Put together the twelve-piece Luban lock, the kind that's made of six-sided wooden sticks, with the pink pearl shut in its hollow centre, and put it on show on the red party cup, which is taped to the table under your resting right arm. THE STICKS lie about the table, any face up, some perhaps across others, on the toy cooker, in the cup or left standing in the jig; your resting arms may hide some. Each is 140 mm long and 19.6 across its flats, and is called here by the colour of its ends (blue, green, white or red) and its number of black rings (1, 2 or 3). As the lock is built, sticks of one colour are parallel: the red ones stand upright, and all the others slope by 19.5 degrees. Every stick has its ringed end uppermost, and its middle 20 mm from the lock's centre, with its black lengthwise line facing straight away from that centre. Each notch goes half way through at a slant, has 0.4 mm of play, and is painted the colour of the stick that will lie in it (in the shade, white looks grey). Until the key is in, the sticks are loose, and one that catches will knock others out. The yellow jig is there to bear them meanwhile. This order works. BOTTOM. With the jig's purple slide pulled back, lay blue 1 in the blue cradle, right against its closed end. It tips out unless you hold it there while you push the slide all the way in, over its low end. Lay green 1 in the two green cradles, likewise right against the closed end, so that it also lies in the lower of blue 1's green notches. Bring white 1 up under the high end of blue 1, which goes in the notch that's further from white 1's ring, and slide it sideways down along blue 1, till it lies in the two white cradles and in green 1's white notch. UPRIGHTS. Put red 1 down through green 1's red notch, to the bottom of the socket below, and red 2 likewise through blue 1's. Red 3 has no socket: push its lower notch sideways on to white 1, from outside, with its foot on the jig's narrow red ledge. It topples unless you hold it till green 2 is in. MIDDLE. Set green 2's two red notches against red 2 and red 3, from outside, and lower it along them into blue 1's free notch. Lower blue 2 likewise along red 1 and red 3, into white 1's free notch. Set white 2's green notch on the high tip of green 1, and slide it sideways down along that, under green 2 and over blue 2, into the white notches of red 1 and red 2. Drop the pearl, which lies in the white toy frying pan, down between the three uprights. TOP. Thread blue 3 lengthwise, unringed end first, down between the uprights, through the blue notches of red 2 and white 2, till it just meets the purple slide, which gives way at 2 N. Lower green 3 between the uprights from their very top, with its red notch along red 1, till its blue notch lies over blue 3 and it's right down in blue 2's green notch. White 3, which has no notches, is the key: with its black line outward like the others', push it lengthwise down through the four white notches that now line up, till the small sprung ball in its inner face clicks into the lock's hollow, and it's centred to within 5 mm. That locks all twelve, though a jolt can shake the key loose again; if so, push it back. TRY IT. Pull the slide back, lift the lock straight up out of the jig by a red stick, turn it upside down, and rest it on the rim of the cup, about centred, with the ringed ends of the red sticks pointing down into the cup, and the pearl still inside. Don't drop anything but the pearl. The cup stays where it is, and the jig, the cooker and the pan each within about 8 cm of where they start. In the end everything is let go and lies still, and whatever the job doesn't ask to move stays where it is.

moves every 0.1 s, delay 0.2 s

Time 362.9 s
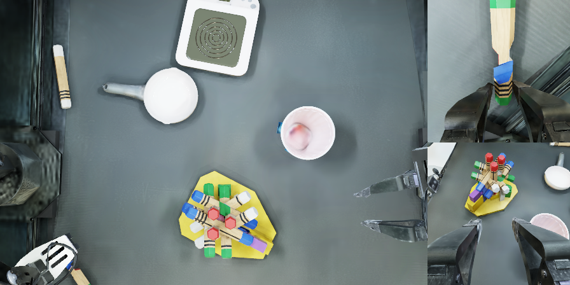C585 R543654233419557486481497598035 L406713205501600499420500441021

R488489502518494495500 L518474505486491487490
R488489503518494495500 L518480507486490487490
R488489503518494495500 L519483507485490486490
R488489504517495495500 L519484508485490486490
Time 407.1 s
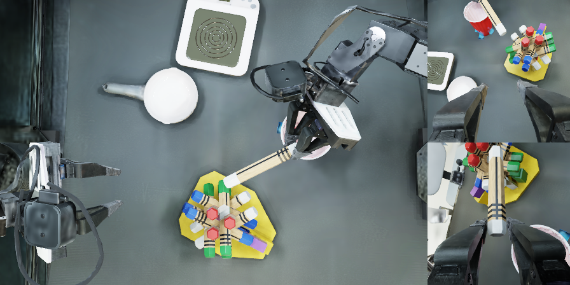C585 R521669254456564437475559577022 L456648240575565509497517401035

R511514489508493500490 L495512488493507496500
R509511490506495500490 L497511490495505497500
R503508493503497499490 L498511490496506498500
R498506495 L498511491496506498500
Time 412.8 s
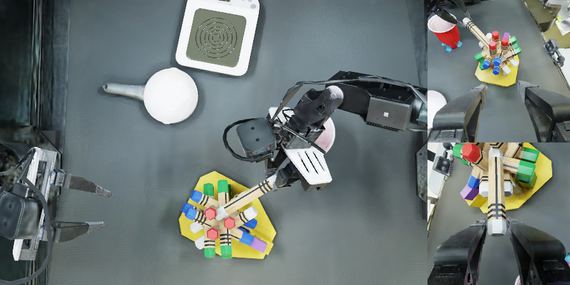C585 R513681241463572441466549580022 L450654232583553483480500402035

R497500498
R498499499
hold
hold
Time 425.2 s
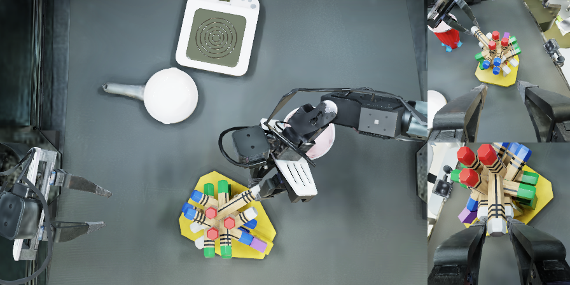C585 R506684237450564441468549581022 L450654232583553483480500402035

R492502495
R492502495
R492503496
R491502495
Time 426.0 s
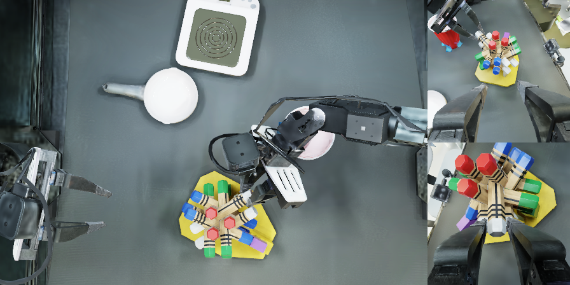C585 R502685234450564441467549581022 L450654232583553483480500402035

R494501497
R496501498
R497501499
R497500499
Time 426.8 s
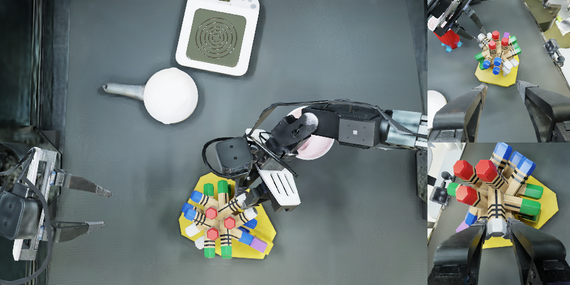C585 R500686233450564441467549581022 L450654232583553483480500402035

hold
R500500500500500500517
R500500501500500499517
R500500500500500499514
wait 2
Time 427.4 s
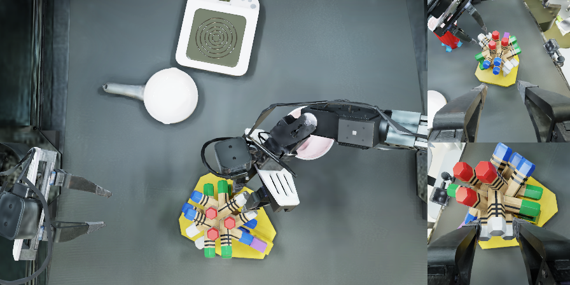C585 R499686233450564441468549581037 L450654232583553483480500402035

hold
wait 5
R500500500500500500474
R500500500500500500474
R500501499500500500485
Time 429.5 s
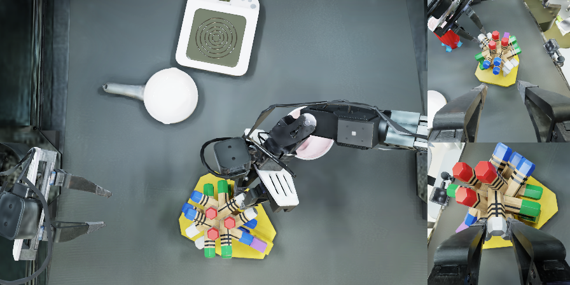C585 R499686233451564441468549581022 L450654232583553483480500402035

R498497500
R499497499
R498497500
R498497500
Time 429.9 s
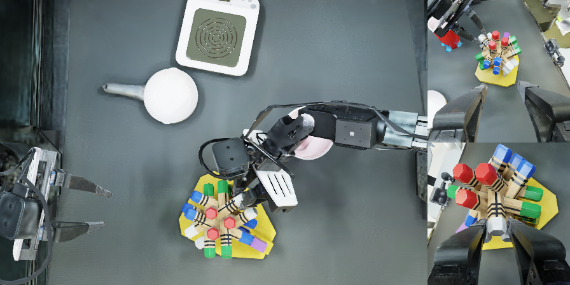C585 R499686232451564441467549581022 L450654232583553483480500402035

hold
R499498499
R499498500
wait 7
R501500500
R502502500500500499490
R502505500500501499490
R501505499500502500490
R500504498
R500502499
R502503500
R502502500
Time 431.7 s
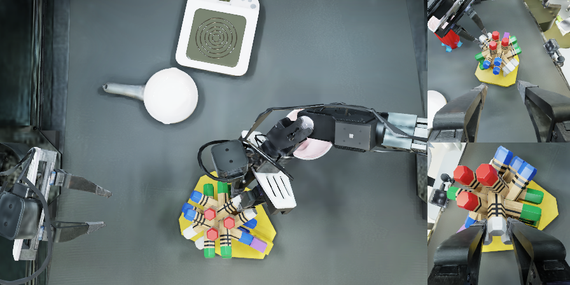C585 R498686232450564442467548581022 L450654232583553483480500402035

R502502499
R502503500
R502503500
R502502500
R502502500
R502502500
R502502500
R502502500
hold
R501502501
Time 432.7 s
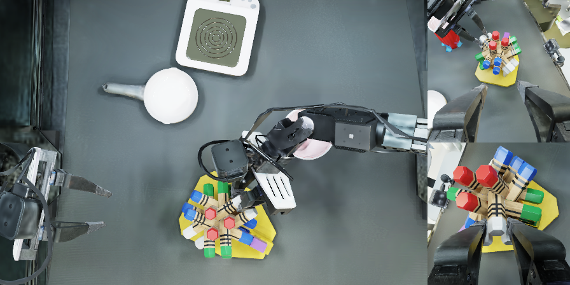C585 R498686232450564442468549581022 L450654232583553483480500402035

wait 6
R500500501500500501517
R500500501500500501517
R501500500500500500512
hold
hold
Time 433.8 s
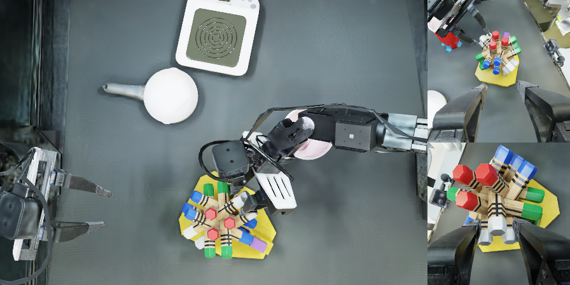C585 R498687232450564442468549581037 L450654232583553483480500402035

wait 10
R500496502
R501493504499501501500
R507484511500502501500
R513478518
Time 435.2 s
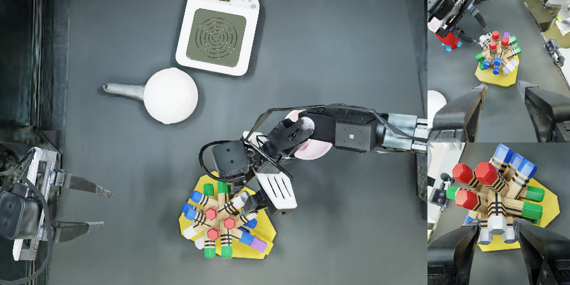C585 R499687232450564442468549581037 L450654232583553483480500402035

R515476511504507497500
R514476502507511494500
R510481488509512492500
R506486479510511491500
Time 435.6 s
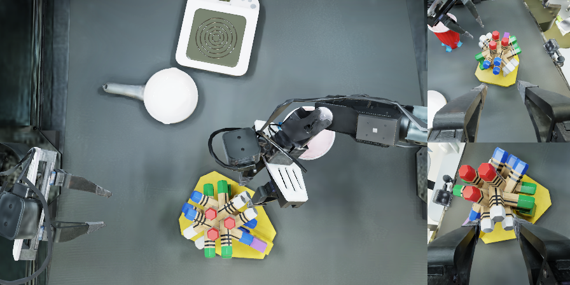C585 R502679236448566446475548584037 L450654232583553483480500402035

R507497476510509488500
R506500476510507487500
R504502479510509488500
R503503480511510488500
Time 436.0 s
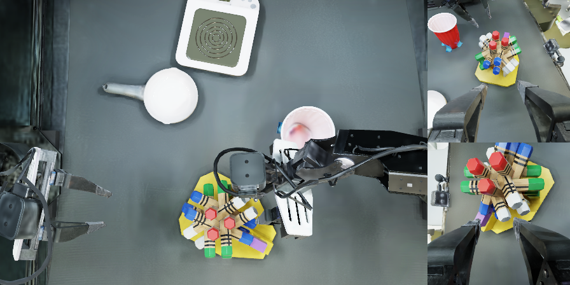C585 R507677229453579461496542591037 L450654232583553483480500402035

R500502482513511491500
R499504482513512492500
R498509483514513493500
R497510482515514494500
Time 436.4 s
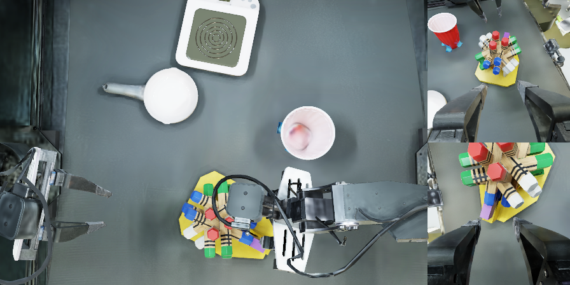C585 R510678222462590478517531594037 L450654232583553483480500402035

R498514480514513492500
R498516481512511491500
R497512487509507493500
R495512493506504496500
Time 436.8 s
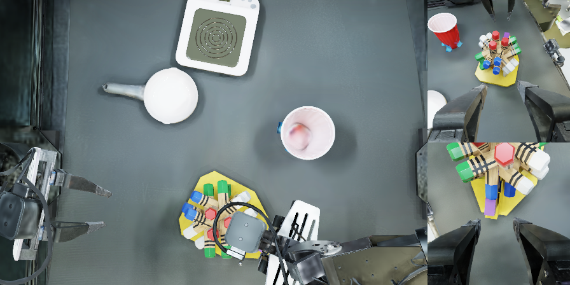C585 R512683215470595498537513592037 L450654232583553483480500402035

R494512496504503499500
R493513497503502499500
R493511496503501499500
R493509496
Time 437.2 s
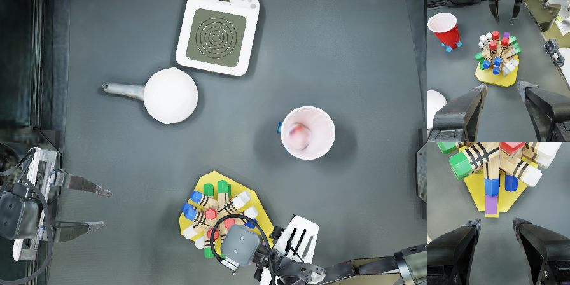C585 R512687213476597506544505590037 L450654232583553483480500402035

R494508496502501500500
R494508497502502500500
R494506496
R495504498
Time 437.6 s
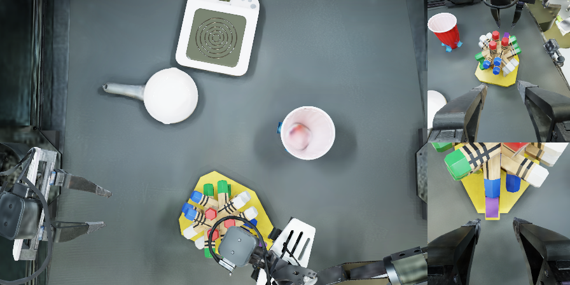C585 R512691212478597509546502589037 L450654232583553483480500402035

R496503498501499501500
R495502498
R496502498
R496502498
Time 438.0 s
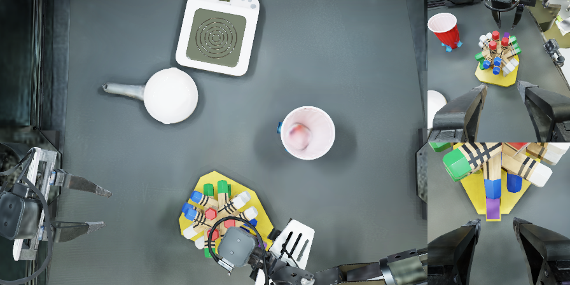C585 R512692212479597509547502588037 L450654232583553483480500402035

R496502499
R496502498
R497501498
R498500499
R498499499
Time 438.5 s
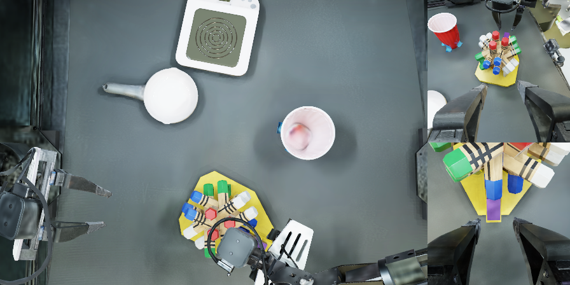C585 R511693212478597510546501589037 L450654232583553483480500402035

hold
hold
hold
hold
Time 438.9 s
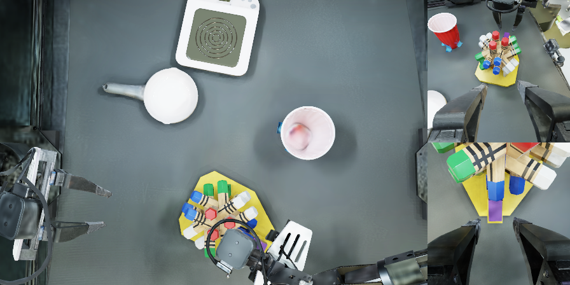C585 R511692211478597510546501589037 L450654232583553483480500402035

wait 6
R500501502
R500503504
R499509505
R499515506
R499517506501500498500
R501514508
R501512508
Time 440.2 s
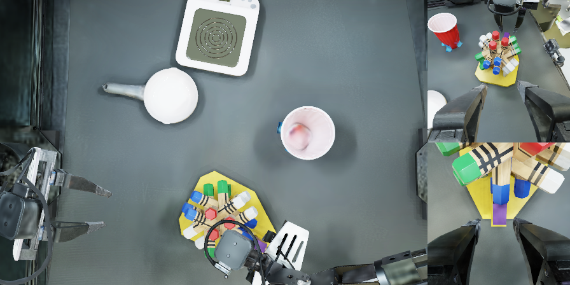C585 R509694210476597509545503589037 L450654232583553483480500402035

R500511508
R501512507
R501513508
R502511508
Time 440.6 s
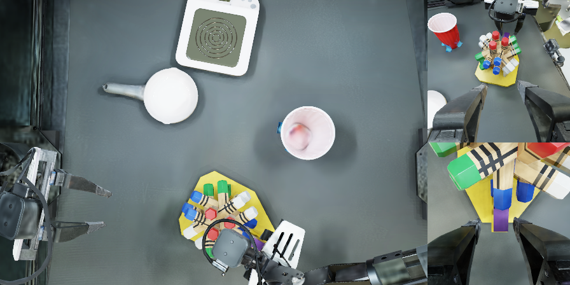C585 R509698211477597509545502589037 L450654232583553483480500402035

R503507506
R504504504
R504503504
R503503504
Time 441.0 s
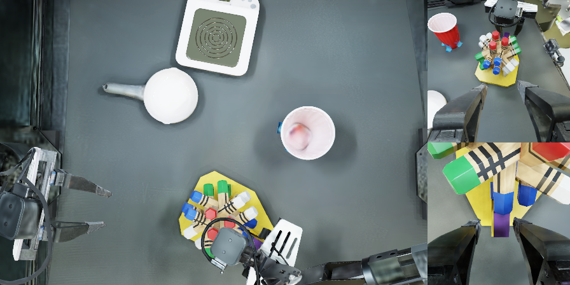C585 R508699211477597510545502589037 L450654232583553483480500402035

R503503504
R503503504
R503503504
R503503504
R502502503
R502501503
R502502503
R502502503
R501501502
hold
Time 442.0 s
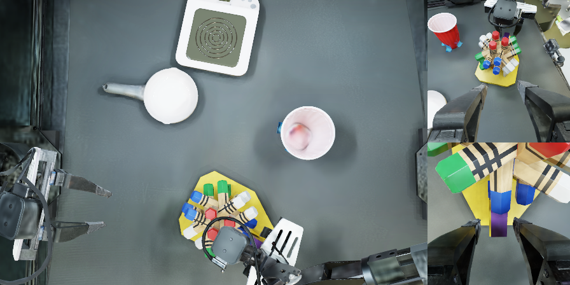C585 R509700211478597510546501589037 L450654232583553483480500402035

hold
hold
hold
R500500500500500501472
R499499500500500501472
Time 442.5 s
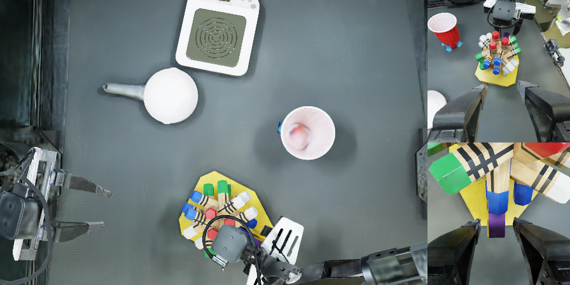C585 R509700212479597510546501589037 L450654232583553483480500402035

R499499499500499501484
R500499500500500500492
R500499500500500500492
R499499500500500500492
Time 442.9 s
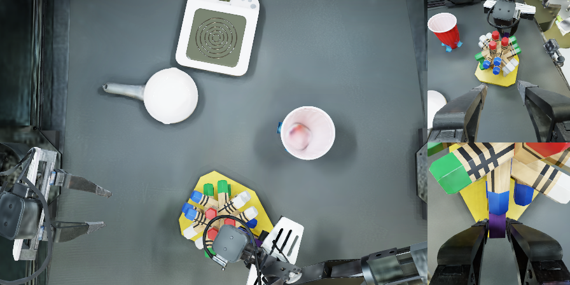C585 R509701212478597510546501589018 L450654232583553483480500402035

R500499500
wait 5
R500497498
R500495497500499501490
R503496495
R505495494
R505495495
R507496494499499501490
R509495492
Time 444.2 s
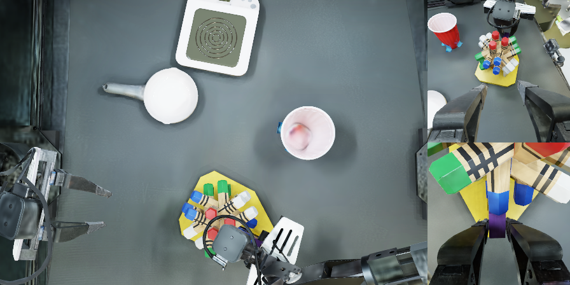C585 R509701212478597510546501589018 L450654232583553483480500402035

R510494492
R510495492
R508497494
R505499497500500501490
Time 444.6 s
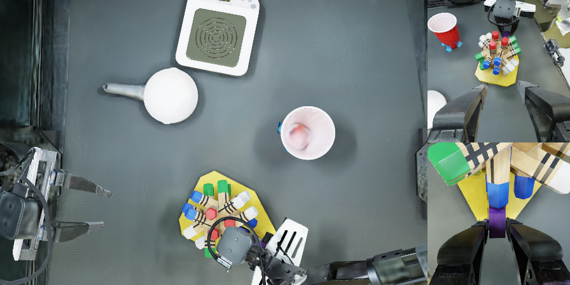C585 R511701211478597510546501589018 L450654232583553483480500402035

R504499498
R503498498
R503499497
R504499498
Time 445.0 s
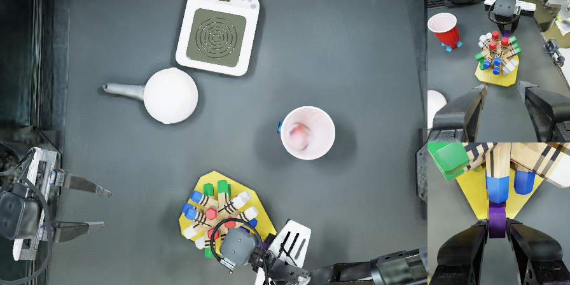C585 R512701211478597510546501589018 L450654232583553483480500402035

R503498497
R503499497
R503499498
R502498498
R501499499
hold
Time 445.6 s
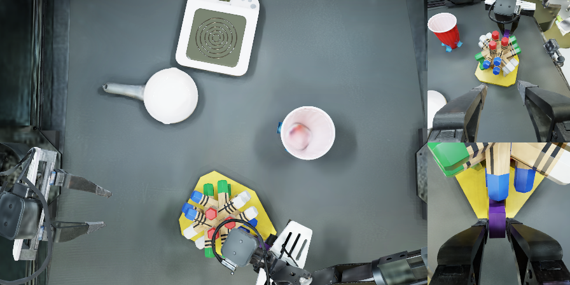C585 R513701210478597510546501589018 L450654232583553483480500402035

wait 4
R500499499500499500515
R500499499500500500515
R500500500500500500511
R499502501
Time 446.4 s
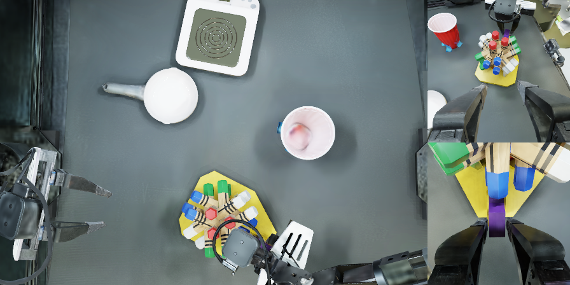C585 R513700210478597510546501589025 L450654232583553483480500402035

R499502500
R499502501
R499502501
hold
R499502501
hold
R500502500
R500502500
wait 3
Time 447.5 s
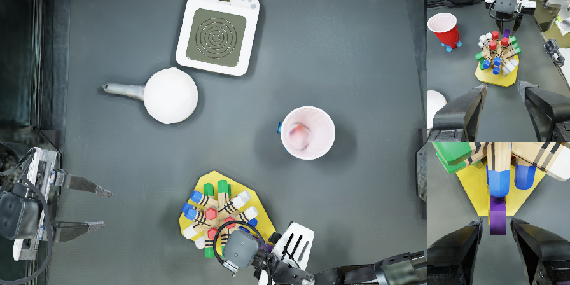C585 R513700210478597510546501589031 L450654232583553483480500402035

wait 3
R498498499
R498496499500499501500
R500486499
R503475501
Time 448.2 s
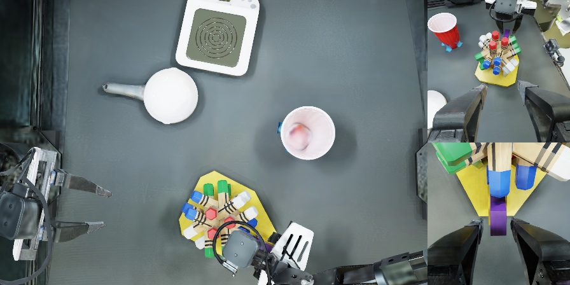C585 R513700210478597510546501589031 L450654232583553483480500402035

R501466506500497503500
R499461509500494506500
R494464513501490509500
R490468519502487511500
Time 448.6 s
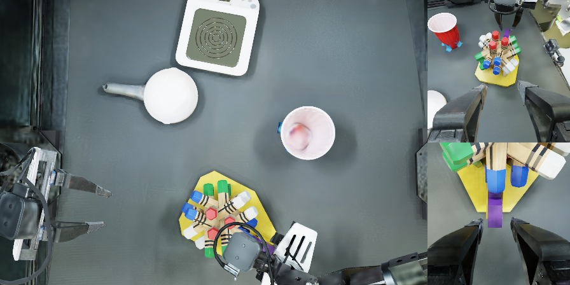C585 R514694210477597510543501590031 L450654232583553483480500402035

R489473521503485512500
R490476522503485512500
R490476521503485512500
R490477521503485511500
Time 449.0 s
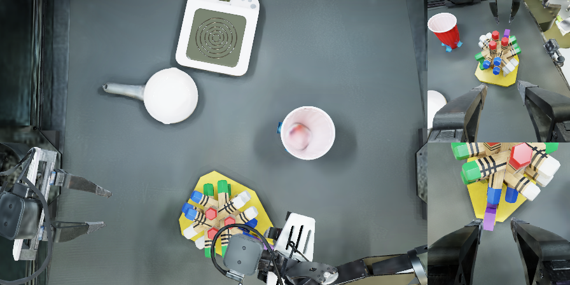C585 R510684215464593507526503596031 L450654232583553483480500402035

R489478520502485511500
R489480520501486511500
R490490516501490508500
R490498511500495505500
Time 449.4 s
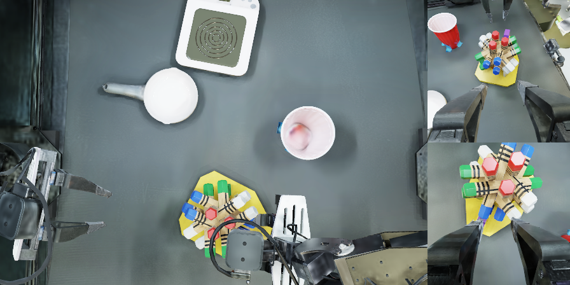C585 R505676221451587501505502600031 L450654232583553483480500402035

R493503506500497503500
R494506505500497502500
R495509506
R495509506500499500500
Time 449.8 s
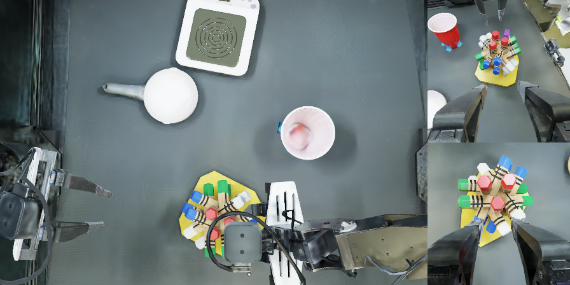C585 R501674224444583497496501600031 L450654232583553483480500402035

R498505503500499500500
R500500500500499501500
hold
R502502500
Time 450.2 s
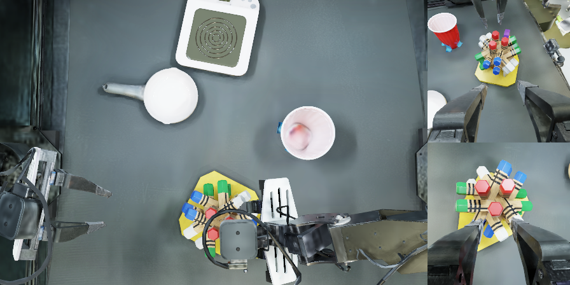C585 R499675225444582496494501600031 L450654232583553483480500402035

R503501500
R502502500
R502502500
R502501500
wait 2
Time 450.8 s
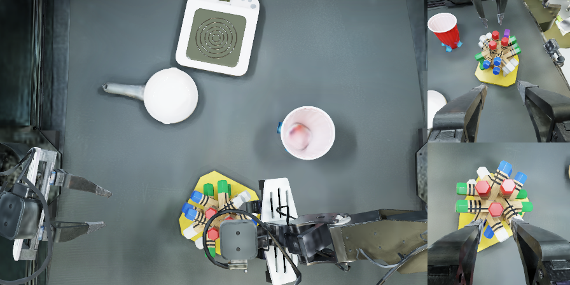C585 R499675225443582496494501600031 L450654232583553483480500402035

hold
hold
R500498500
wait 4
R499499500
R498497500500501501500
R494504500
R490509499
R489513499
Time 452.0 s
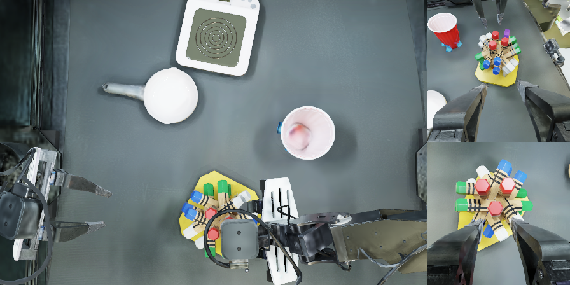C585 R499675225443582496494501600031 L450654232583553483480500402035

R491512499
R491510499
R492509499
R491509500
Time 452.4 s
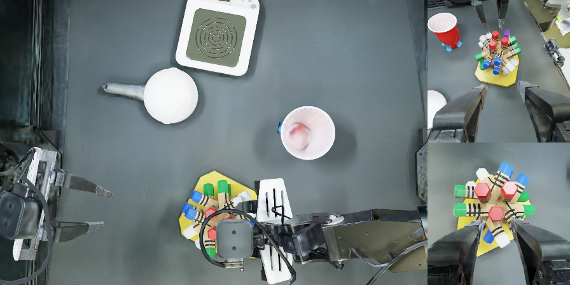C585 R497678225443582496494501600031 L450654232583553483480500402035

R491509500
R491509499
R493507501
R496506501499500499500
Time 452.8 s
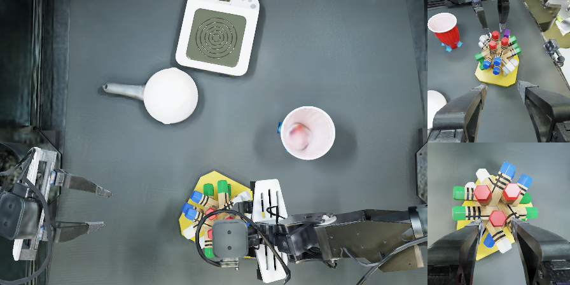C585 R496681224443582496494501600031 L450654232583553483480500402035

R496503501
R497504502
R497503502
R496503503
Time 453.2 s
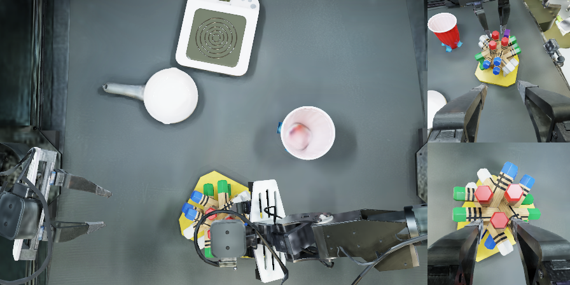C585 R496682224443582495493501600031 L450654232583553483480500402035

R496502502
R497503502
R498502502
R498501501
